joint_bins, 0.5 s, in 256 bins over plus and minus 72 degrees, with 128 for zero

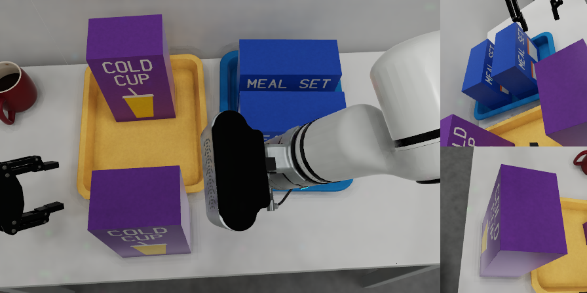R joints 96 62 19 119 -102 42 14, 287 6 257, 24 39 -89, 97 0 25, 50. L joints 13 -72 -97 -104 69 -66 112, 292 241 261, 42 -66 -62, -82 1 -57, 51. Camera 98 24 772, 42 -3 -91, -7 -100 0

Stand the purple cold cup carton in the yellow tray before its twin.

131 131 129 128 127 131 134 206 132 126 127 130 126 125 134 205
